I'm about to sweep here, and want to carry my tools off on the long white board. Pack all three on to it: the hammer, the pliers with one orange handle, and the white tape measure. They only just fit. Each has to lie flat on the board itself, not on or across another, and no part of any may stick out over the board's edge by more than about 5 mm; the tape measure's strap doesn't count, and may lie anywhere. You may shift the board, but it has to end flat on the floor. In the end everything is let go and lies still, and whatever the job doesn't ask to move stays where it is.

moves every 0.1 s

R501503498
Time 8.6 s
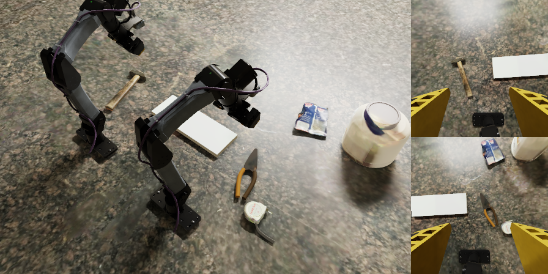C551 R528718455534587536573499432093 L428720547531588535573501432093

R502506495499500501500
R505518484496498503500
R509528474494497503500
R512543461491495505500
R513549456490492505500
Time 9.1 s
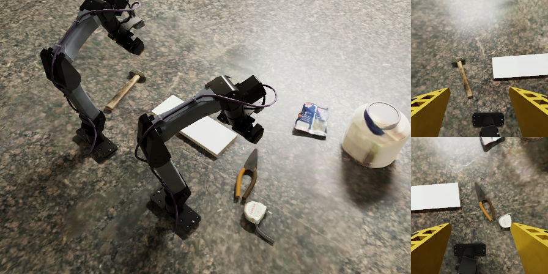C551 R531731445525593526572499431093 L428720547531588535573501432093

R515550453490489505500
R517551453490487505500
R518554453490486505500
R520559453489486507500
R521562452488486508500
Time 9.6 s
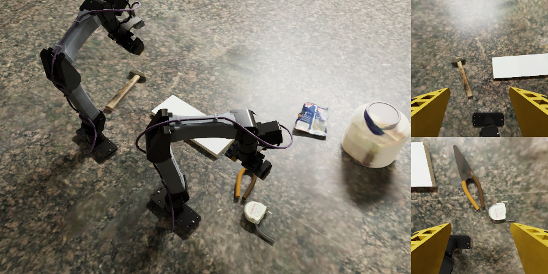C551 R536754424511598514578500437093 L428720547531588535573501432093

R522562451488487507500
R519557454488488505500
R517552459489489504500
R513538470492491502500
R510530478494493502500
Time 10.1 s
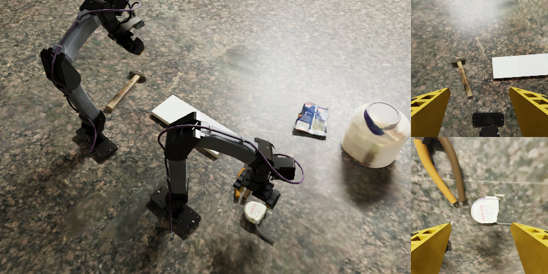C551 R542775410502600503584500445093 L428720547531588535573501432093

R506518486496495501500
R502512491497497501500
R499507494498498501500
R496506494498499502500
R495505495498500503500
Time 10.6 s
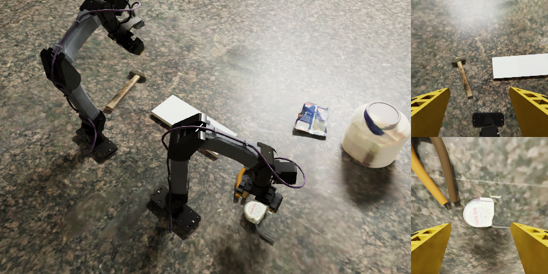C551 R545778408504600502585498448093 L428720547531588535573501432093

R495504495498500503500
R494504495499500503500
R494504496499500503500
R495504496499500503500
R496503498
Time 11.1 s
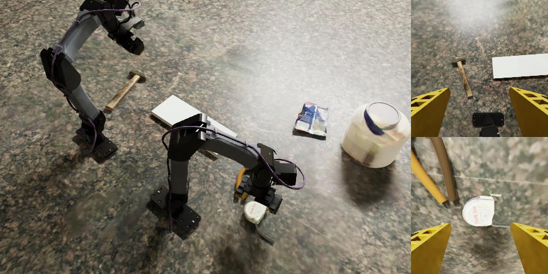C551 R544779407503600501586498448093 L428720547531588535573501432093

R497502499
R497501500
R497500500
R497500500
R497500500
R497500500
R498500500
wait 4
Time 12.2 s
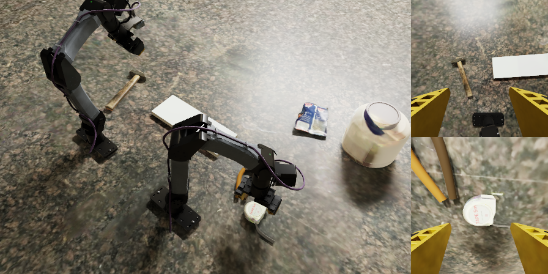C551 R543780407502600500586499448093 L428720547531588535573501432093

hold
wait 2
R500504501
R500508501500501500500
R499516501
R501523500500502500500
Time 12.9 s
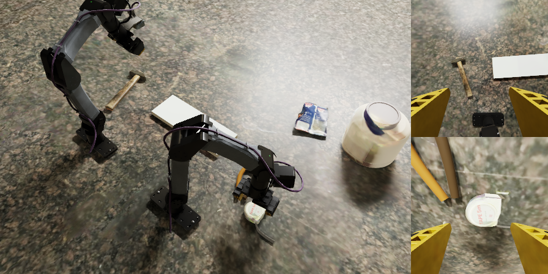C551 R541782407498600501586502448093 L428720547531588535573501432093

R505527500
R510527500500502496500
R512523500500502494500
R513519500500502494500
R513513500499502494500
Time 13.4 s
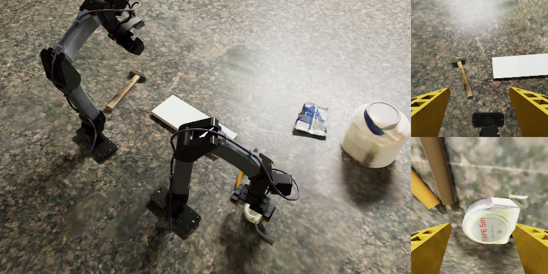C551 R540792407495600500586504448093 L428720547531588535573501432093

R513509499499502494500
R511505500500502494500
R510503500500502495500
R509502500500502496500
R509501500500502496500
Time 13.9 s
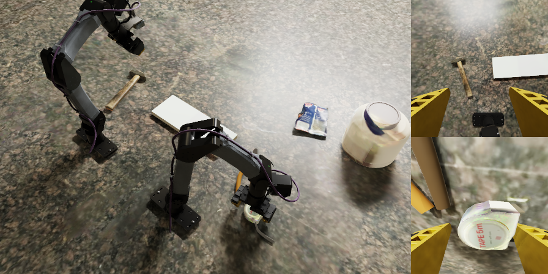C551 R540793407497600500586503448093 L428720547531588535573501432093

R509501500500502496500
R509501500500502496500
R507501500500502496500
R505501500
R502501500
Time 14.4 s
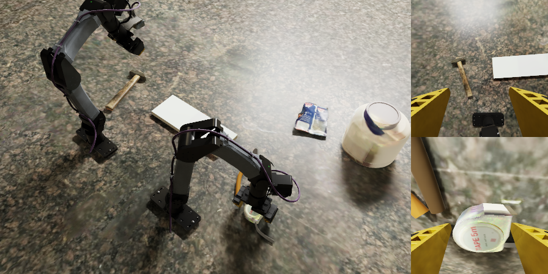C551 R542793407500600500585500447093 L428720547531588535573501432093

hold
hold
hold
hold
R500499500500500501460 L500500500500500500471
